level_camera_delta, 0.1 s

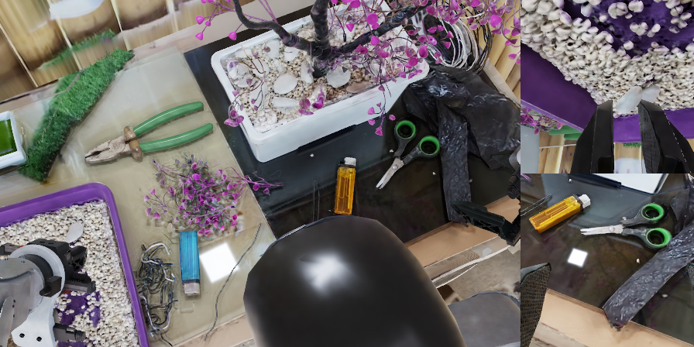R 262 655 297, -60 57 56, 70 3 72, 82. L -231 714 224, 12 85 51, -99 4 17, 14. Camera 761, 0 90 43, 100 0 0

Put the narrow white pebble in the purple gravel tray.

R500500500 L499503503502500500486
